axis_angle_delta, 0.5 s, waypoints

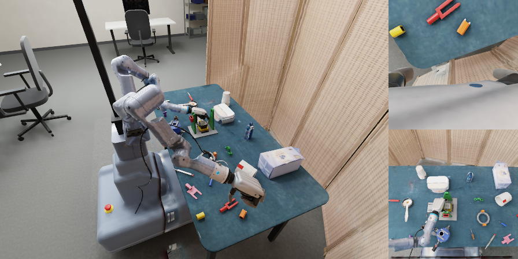R 359 -647 216, 0 0 -100, 94 -33 0, 103, tips -14 79 134, -22 169 132, -28 82 82, -48 88 81, -64 89 70. L 445 37 43, 5 -50 -87, 98 -15 14, 46, tips -16 101 114, -2 140 136, 8 89 66, 27 85 67, 45 85 61. Camera 66 -923 873, 24 73 -65, 95 -32 -1

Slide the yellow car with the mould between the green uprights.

right position: 0.0 0.0 0.0; rotation: 0.81 -0.53 0.26 0.1
left position: 0.0 -1.2 0.0; rotation: 0.87 -0.33 -0.37 0.1; gripper: 0.0; thumb: 0.0 0.0 0.0
